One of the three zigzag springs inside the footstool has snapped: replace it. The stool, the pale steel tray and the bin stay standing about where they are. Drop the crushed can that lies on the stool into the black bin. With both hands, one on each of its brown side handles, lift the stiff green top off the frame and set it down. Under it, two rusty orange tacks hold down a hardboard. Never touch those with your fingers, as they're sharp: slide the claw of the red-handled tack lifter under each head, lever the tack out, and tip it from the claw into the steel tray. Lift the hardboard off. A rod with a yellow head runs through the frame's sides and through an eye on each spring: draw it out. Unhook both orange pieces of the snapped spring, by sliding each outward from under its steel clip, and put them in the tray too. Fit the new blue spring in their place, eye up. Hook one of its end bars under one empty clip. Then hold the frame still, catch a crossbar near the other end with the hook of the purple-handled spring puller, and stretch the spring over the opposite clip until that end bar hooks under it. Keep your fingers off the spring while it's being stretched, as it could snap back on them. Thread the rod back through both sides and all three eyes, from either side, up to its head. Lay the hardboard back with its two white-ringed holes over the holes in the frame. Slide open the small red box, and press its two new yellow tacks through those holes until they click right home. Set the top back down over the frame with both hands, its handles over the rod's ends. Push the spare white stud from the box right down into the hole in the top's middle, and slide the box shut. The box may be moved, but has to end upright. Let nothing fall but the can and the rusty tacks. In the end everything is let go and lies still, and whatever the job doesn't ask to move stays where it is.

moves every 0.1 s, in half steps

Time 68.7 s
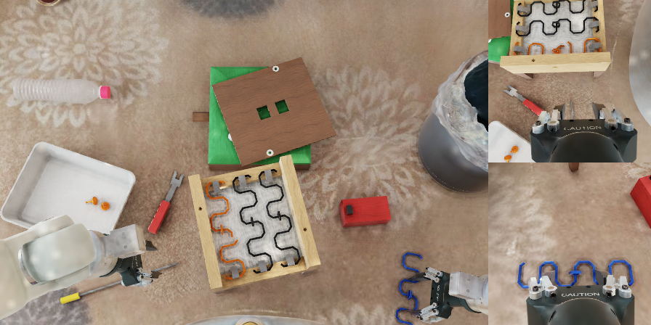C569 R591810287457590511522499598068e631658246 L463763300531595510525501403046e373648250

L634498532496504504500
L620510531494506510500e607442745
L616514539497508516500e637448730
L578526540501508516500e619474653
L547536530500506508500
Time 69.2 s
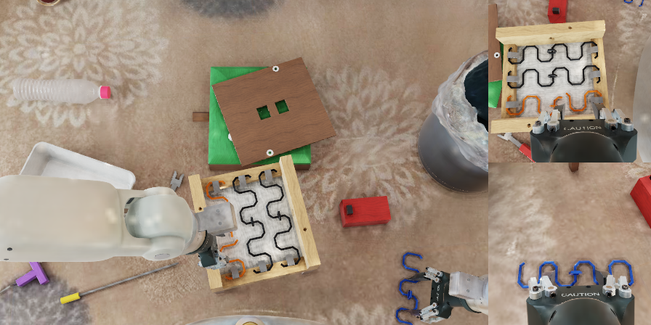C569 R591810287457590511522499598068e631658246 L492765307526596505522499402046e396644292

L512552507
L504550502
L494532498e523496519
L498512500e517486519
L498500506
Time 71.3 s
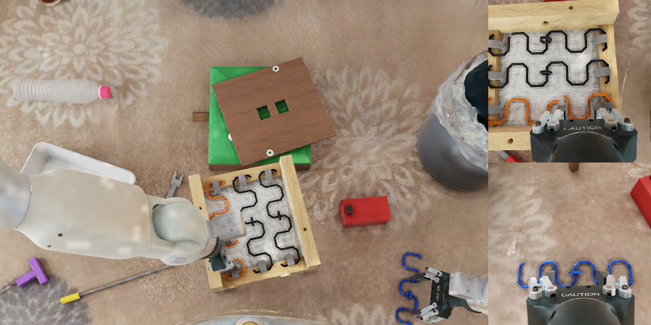C569 R591810287457590511522499598068e631658246 L495783307525597505524499403038e410647301

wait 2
L500500490
L501498482500502500490
L501484482
L501468486e507464518
L500446496e505444522
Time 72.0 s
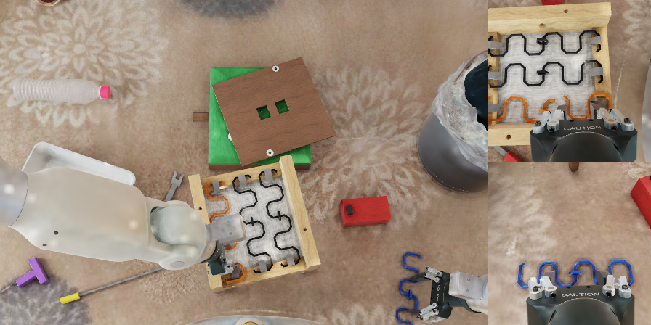C569 R591810287457590511522499598068e631658246 L494780305525597505524498403038e410644302

L502430500
L490430506500504500490
L478434511
L441458529502508504490e484420503
L414482536500514506490e488418503
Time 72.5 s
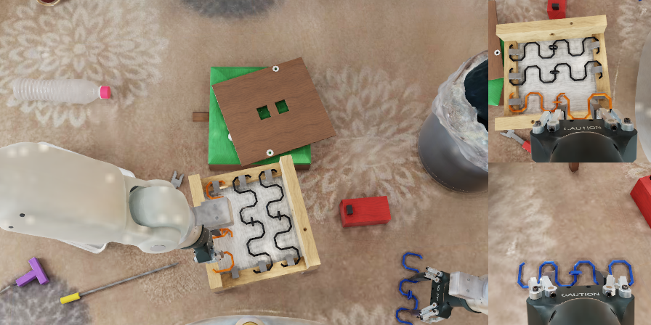C569 R591810287457590511522499598068e631658246 L487764308525597503518499402038e405626303

L388496549500516510490
L383496557502516508490
L381500558502516508490
L380502556500514508490
L380510556500514508490
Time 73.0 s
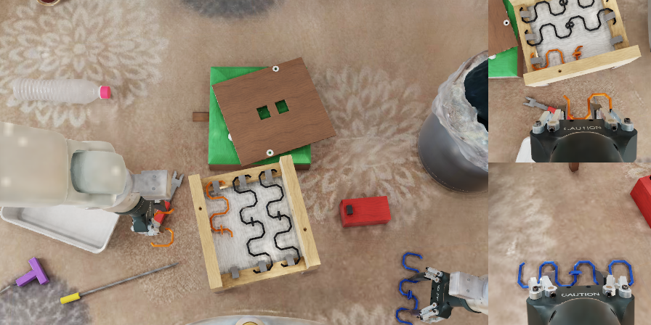C569 R591810287457590511522499598068e631658246 L462764320520598500503499400038e400614299

L378518556502516508490
L378530552502514508490e479512485
L380536552502514510490e479524487
L384544547500514508490
L388548547500514508490
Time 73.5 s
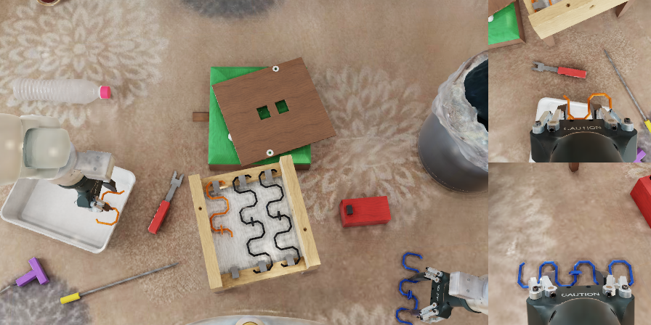C569 R591810287457590511522499598068e631658246 L430772333513599498485500401038e397617297

L380554546502514510490
L386552545502514508490
L382552543500514508490e504564498
L382552545500516510490e508574496
L402562543502512508490
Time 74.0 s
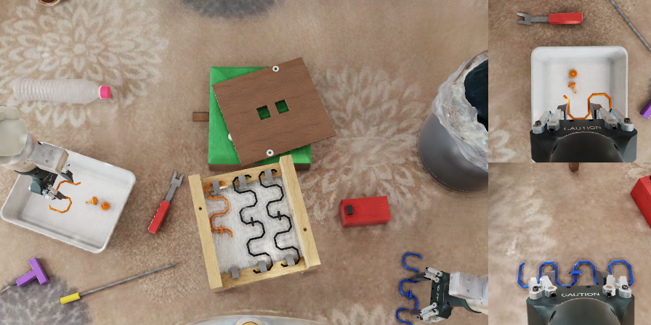C569 R591810287457590511522499598068e631658246 L405784342508600497472499404038e398630298

L418570538502510506490
L449582522500506504490
L469588513
L488574507
L488556505
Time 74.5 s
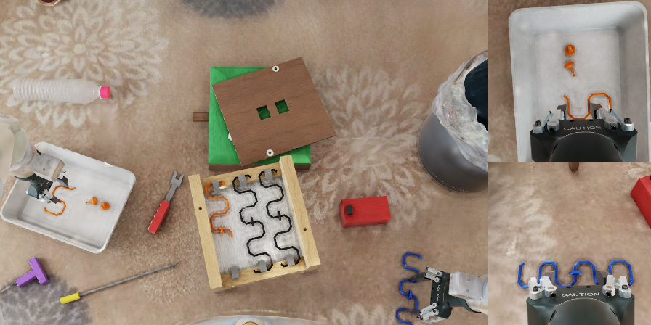C569 R591810287457590511522499598068e631658246 L396806346506600496467498406038e410658295

L488526509
L492506506
L494498506
hold
Le492496498
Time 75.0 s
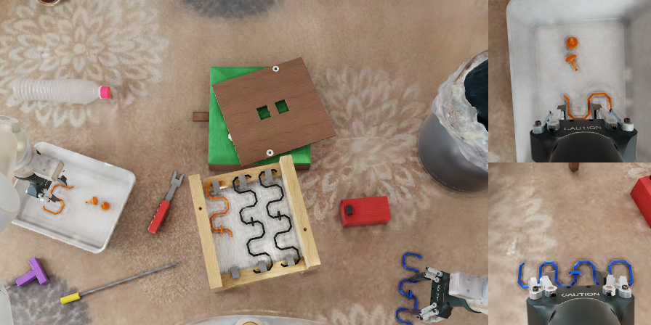C569 R591810287457590511522499598068e631658246 L394808347505600497467499406038e413664293

L502500498e492494498
L498500498e492492500
L496500498
hold
hold
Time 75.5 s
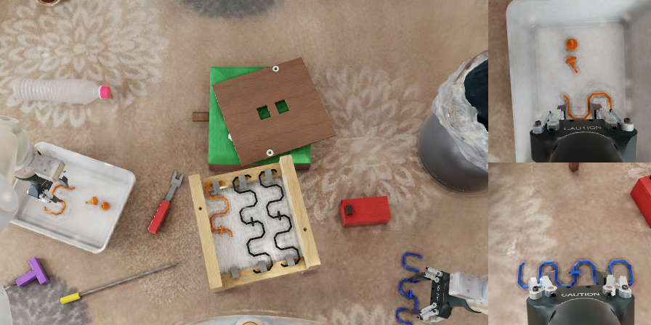C569 R591810287457590511522499598068e631658246 L395808347505600497468499405038e413664293

hold
L498500498500500502514
L498500498500500502512
L502500500500500500510
hold
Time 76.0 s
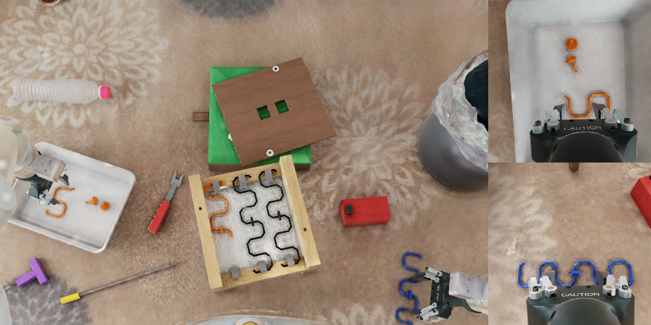C569 R591810287457590511522499598068e631658246 L394808347504600497468499405048e411661294

hold
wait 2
L510462500
L518424499
L544394496500498496500
L567390483498496492500
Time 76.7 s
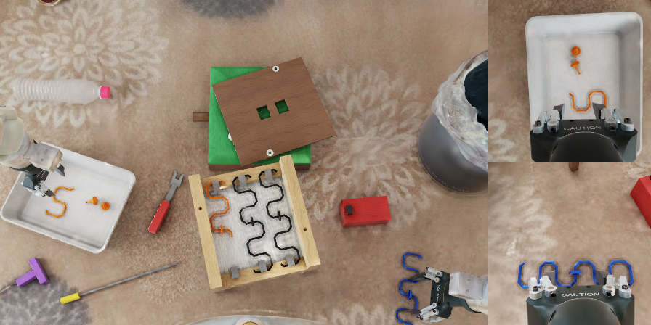C569 R591810287457590511522499598068e631658246 L398792348504600498470499405048e402642297

L599406475498488490500e443398485
L617426471497482488500e453430476
L639440466497480484500
L635444470499478486500
L633448468499478486500
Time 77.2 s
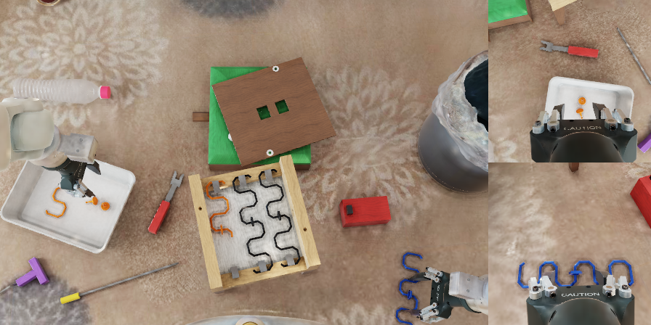C569 R591810287457590511522499598068e631658246 L426774341513599499488501401048e393625294

L633448468497478486500
L631446470497478488500e479498481
L629444472499478488500e479506479
L635456472499480486500
L635468470499484488500
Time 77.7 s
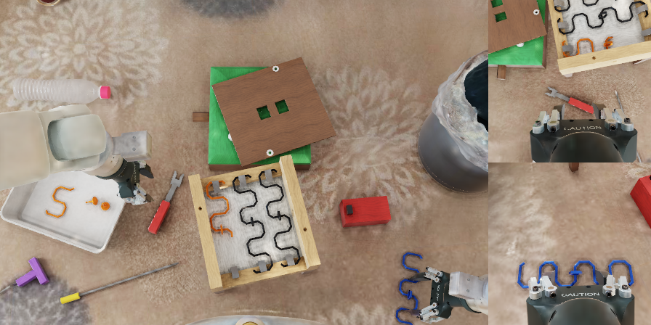C569 R591810287457590511522499598068e631658246 L458762335523597502510500400048e391625292

L635496478500490492500
L637518482498496496500
L614536489
L588542498
L540548502
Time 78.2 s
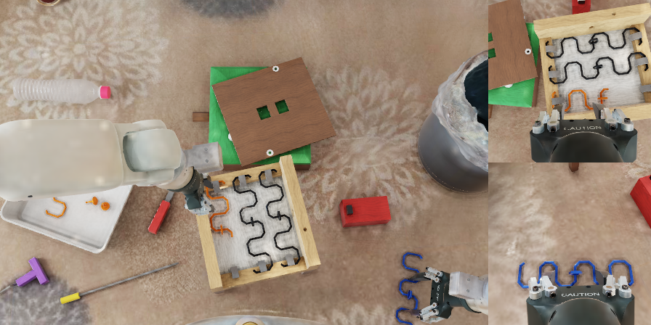C569 R591810287457590511522499598068e631658246 L486769332525597502513499401048e404635300

L514546501
L496528506
L498510502e510494508
Le506490508
hold
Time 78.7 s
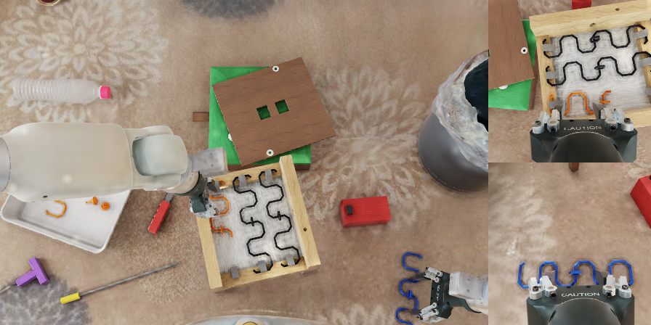C569 R591810287457590511522499598068e631658246 L487773332525597502513499401048e407638302

hold
hold
L502518504
L504534506502500498500
L502538502
L500534500
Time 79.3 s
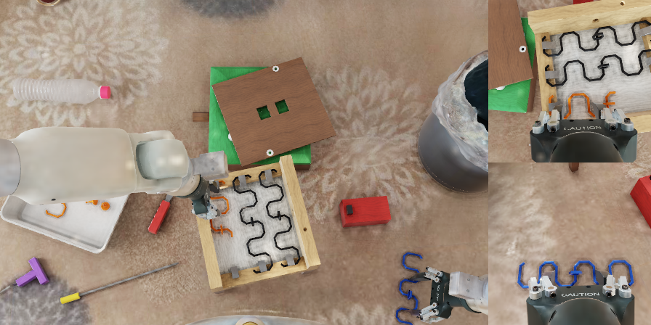C569 R591810287457590511522499598068e631658246 L487779333526597503513499401048e409641302

L502528500e523508511
L502526500e523504511
L498516502500500502460
L498506502500498500460
L498502498500500500462
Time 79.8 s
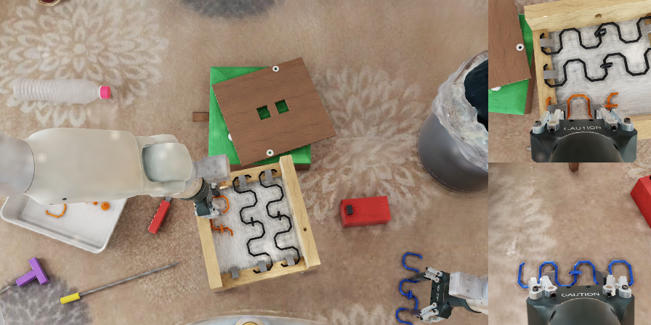C569 R591810287457590511522499598068e631658246 L488783333526597503513500401038e413643304

L498502498500500500462
L498502498500500500462
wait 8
L500500500498488500490
L502500502498478500490
L498500508500486500490
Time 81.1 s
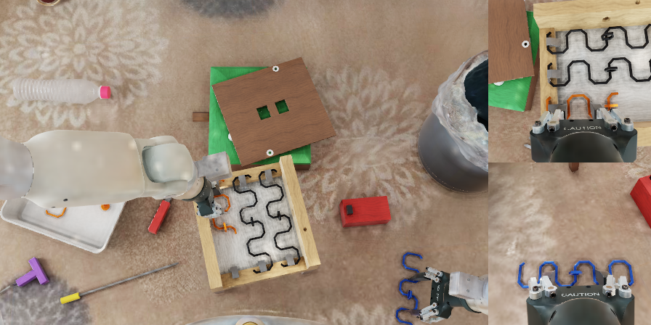C569 R591810287457590511522499598068e631658246 L489783334526596505521499402038e412644303

L497498512
L495484514e507476512
L495468514e503464512
L500444508
L502428502
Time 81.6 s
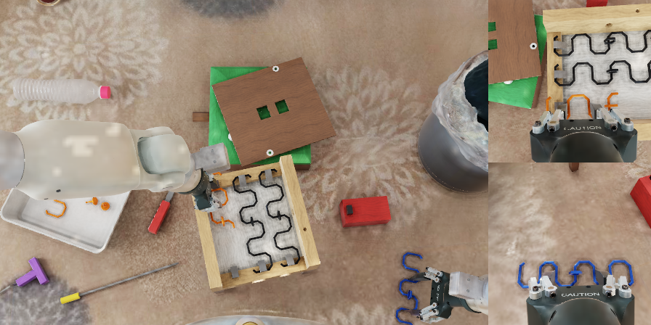C569 R591810287457590511522499598068e631658246 L487775335525597505523499403038e410637304

L490428496500502500490
L480430499500504500490
L434458503500512504490e474434493
L396482507500518508490e471438489
L362496512501520512490
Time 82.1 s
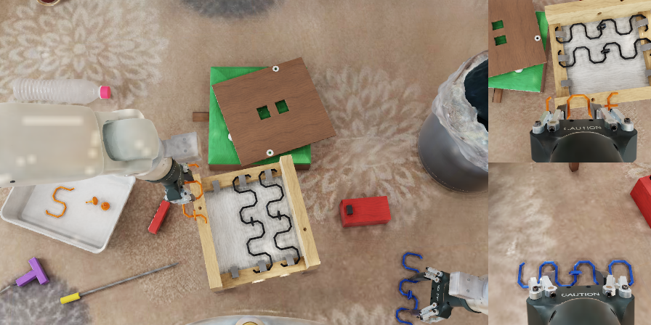C569 R591810287457590511522499598068e631658246 L472764336522597503512500401038e402624301

L359498516500522510490
L355510521500522510490
L355520521500520510490e463496472
L357532523502520510490e467514473
L361540522502518508490
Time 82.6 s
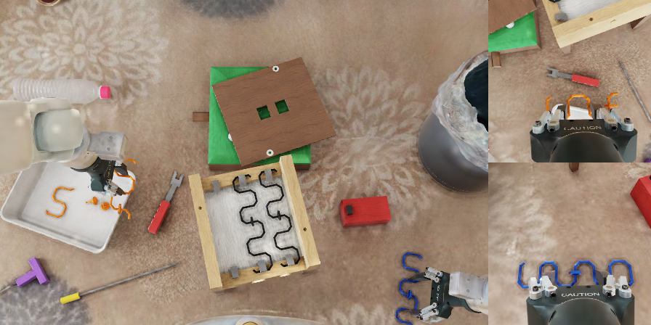C569 R591810287457590511522499598068e631658246 L437769340515599500490501400038e394621295

L365550520500518510490
L361556524501518512490
L365558524500518510490
L367558526500518510490e506566494
L383568523500516510490e514580495
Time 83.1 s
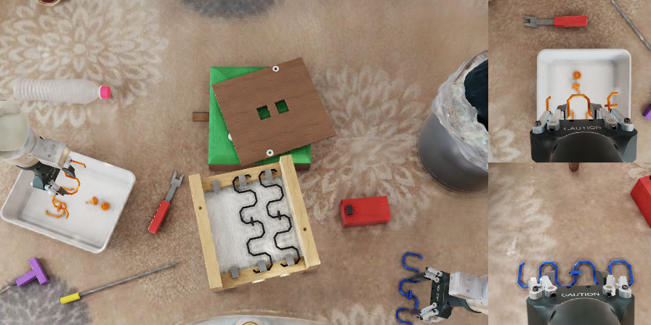C569 R591810287457590511522499598068e631657246 L404784344508600497472499404038e396634295

L407574524502510508490
R500486500 L445582519502506506490
R500472500 L473586513
R500468502 L490572508
R496470502 L490554508
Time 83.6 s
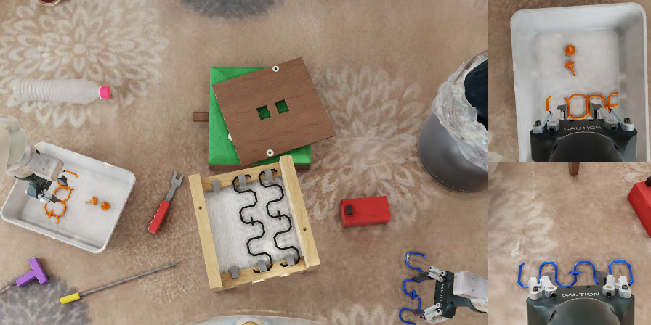C569 R591806287457590510522499598068e634654245 L395805346505600497468499405038e407656294

R496482502 L490524510
R496494502 L494506508
L498498506
hold
L504500502
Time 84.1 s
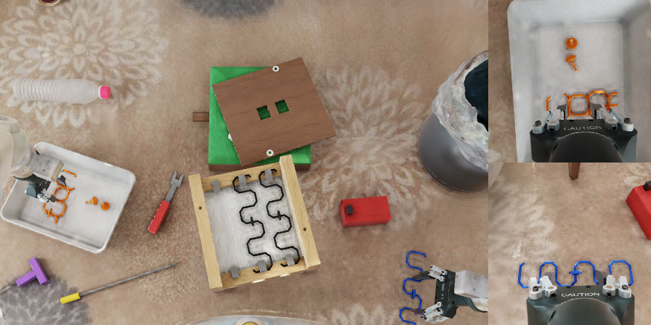C569 R591804287457590511522499598068e634652244 L394807347504600498468499405038e409661293

L504500502
hold
hold
hold
R486468505500498500490 L500498500500500500514
R474434507500494502490 L500500500500500500512
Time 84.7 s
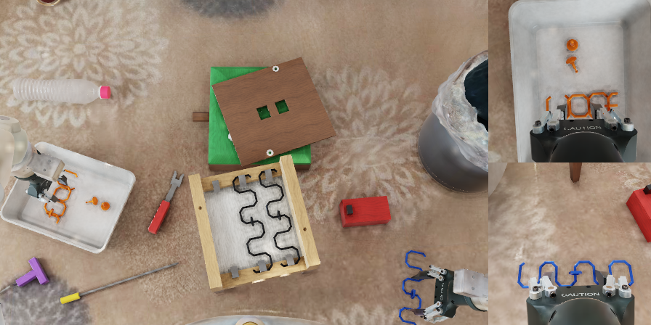C569 R589800287457590509521499598068e636650244 L395807347505600498468499405043e409661293

R461406514502494502490 L500500500500500500510
R457396514502494502490
R441392513502492504490
R439396515502492502490
R421408520502488502490 L500464494
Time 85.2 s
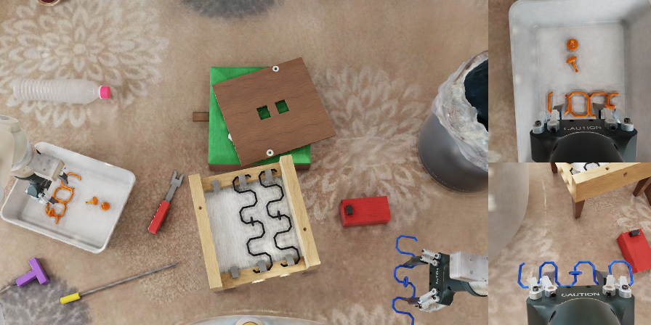C569 R578775290457590507514499599068e641637239 L394806347504600498468499405049e408658293

R411418524504488502490 L500428492
R399434527504488504490e496512506 L501414486502508498495
R395450525502486502490e491530518 L509422474502516498495
R385466523502486502490 L504448460502536498500
R381474525502486504490 L500470456504552500500e459450478
